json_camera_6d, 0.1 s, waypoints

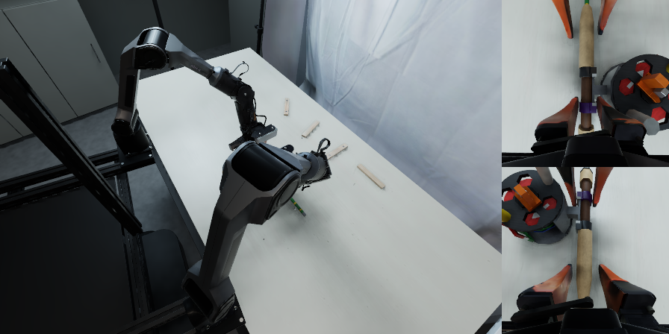R 96 49 778, -26 22 94, 85 -42 33, 43. L 19 -37 846, 21 83 52, -85 42 -33, 28. Camera 688, 1 -61 -79
{"right": {"position": [0.096, 0.049, 0.778], "rotation": [-0.464, -0.882, 0.079, 0.847, -0.415, 0.333], "gripper": 0.043}, "left": {"position": [0.019, -0.037, 0.846], "rotation": [0.492, 0.375, -0.785, -0.846, 0.419, -0.330], "gripper": 0.028}}

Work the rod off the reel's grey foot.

{"right": {"position": [0.094, 0.057, 0.784], "rotation": [-0.466, -0.881, 0.080, 0.846, -0.418, 0.332], "gripper": 0.043}, "left": {"position": [0.019, -0.038, 0.847], "rotation": [0.496, 0.370, -0.786, -0.844, 0.418, -0.336], "gripper": 0.000}}
